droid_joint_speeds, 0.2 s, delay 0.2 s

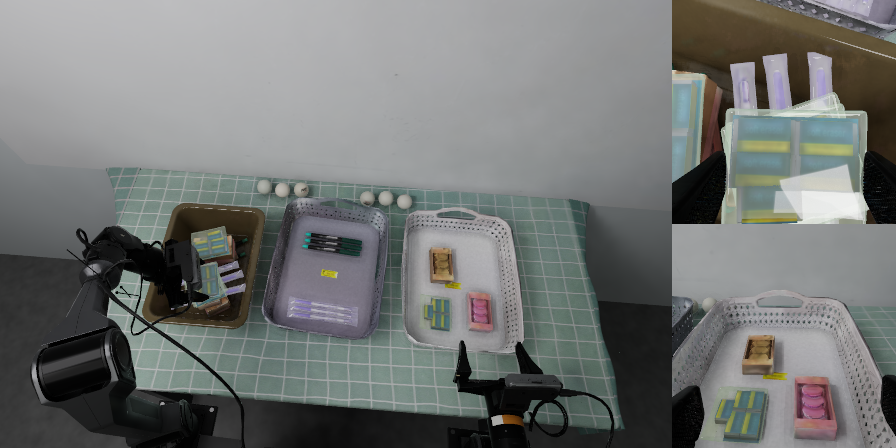R joints -1 -2 3 7 17 -7, 178 -294 164, 97 3 -25, 4 -100 5, 100. L joints 25 94 -57 -33 67 109, 286 304 122, 16 -47 -87, -95 -32 0, 76. Camera -30 0 980, 49 2 -87, 8 -100 2

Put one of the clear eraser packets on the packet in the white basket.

[0.00, 0.00, 0.00, 0.00, 0.00, 0.00, 0.00, -0.63, -0.11, -0.10, 0.03, 0.03, -0.35, 0.37]
